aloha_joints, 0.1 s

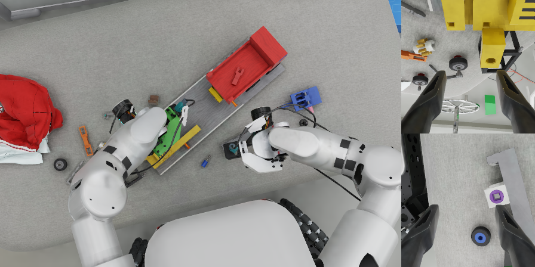R joints -59 -52 81 -12 58 30 48, 216 -104 85, -10 39 -92, 99 -4 -12, 41. L joints -91 13 -120 32 -94 -10 75, 287 120 86, -17 34 -93, -88 -47 -1, 38. Camera 204 9 1023, 9 -3 -100, -22 -97 1
[-1.581, 0.226, -2.097, 0.557, -1.647, -0.174, 1.317, 0.91, -1.037, -0.901, 1.419, -0.202, 1.009, 0.516, 0.837, 1.00]

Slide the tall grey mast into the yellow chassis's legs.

[-1.581, 0.226, -2.097, 0.557, -1.647, -0.174, 1.317, 0.91, -1.194, -0.744, 1.579, -0.157, 0.991, 0.472, 1.057, 1.00]
